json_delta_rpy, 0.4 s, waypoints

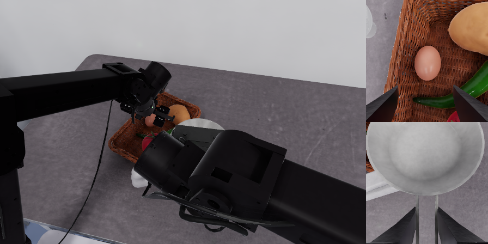R 193 -52 220, 55 7 -83, 7 -100 -4, 22. L 438 131 110, 47 12 -87, -18 -96 -23, 56. Camera -24 -58 631, 65 11 -75, 17 -99 0

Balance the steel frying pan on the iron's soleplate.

{"right": {"position": {"x": 3.1, "y": 0.5, "z": -10.9}, "rotation": {"roll": -0.7, "pitch": 1.0, "yaw": 0.4}, "grip": 0.00}, "left": {"position": {"x": 7.5, "y": -3.0, "z": -13.2}, "rotation": {"roll": -0.3, "pitch": 0.1, "yaw": 0.4}}}
